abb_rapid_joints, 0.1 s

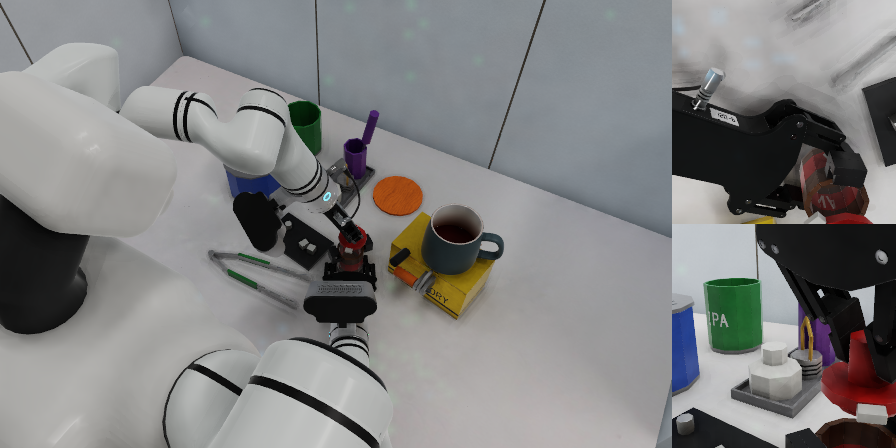R joints 6 117 -148 -54 -124 32 153, 392 -54 18, 83 45 -33, 48 -88 0, 47. L joints -70 -115 128 71 139 75 -44, 400 -52 103, 36 -20 -91, 49 87 1, 20. Camera -61 -293 835, 51 30 -81, 51 -86 0
T_ROB_R: MoveAbsJ [5.9,117.1,-148.0,-54.1,-123.7,31.5,153.3], vmax, fine, tool0;
T_ROB_R: g_MoveTo 46.7;
T_ROB_L: MoveAbsJ [-70.3,-114.5,128.2,70.6,139.0,74.8,-44.1], vmax, fine, tool0;
T_ROB_L: g_MoveTo 19.7;

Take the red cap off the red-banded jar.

T_ROB_R: g_MoveTo 0.7;
T_ROB_L: MoveAbsJ [-71.0,-113.5,129.7,70.7,137.5,74.1,-45.2], vmax, fine, tool0;
T_ROB_L: g_MoveTo 0.0;
